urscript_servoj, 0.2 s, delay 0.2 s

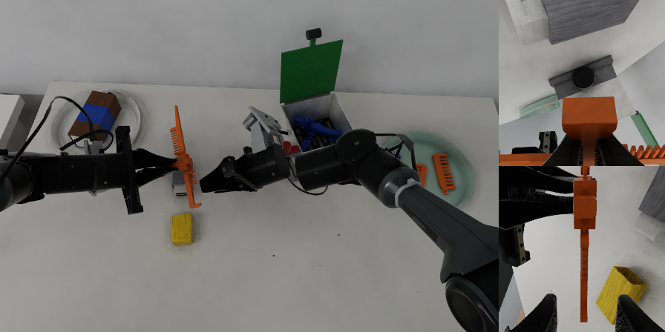R joints 24 134 -99 74 61 -45, 386 111 109, -14 86 -49, 42 -40 -82, 36. L joints 7 113 -61 -83 58 -26, 421 196 100, 41 -78 -46, 90 27 34, 11. Camera 89 31 688, 50 4 -86, 7 -100 0
servoj([0.4230, 2.3372, -1.7251, 1.2948, 1.0668, -0.7910]) # right
rq_move(158) # right
servoj([0.1177, 1.9800, -1.0687, -1.4469, 1.0203, -0.4486]) # left
rq_move(224) # left

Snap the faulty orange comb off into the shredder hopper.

servoj([0.4783, 2.3833, -1.7625, 1.3205, 1.0197, -0.7883]) # right
servoj([0.1177, 1.9800, -1.0688, -1.4455, 1.0203, -0.4486]) # left
rq_move(255) # left
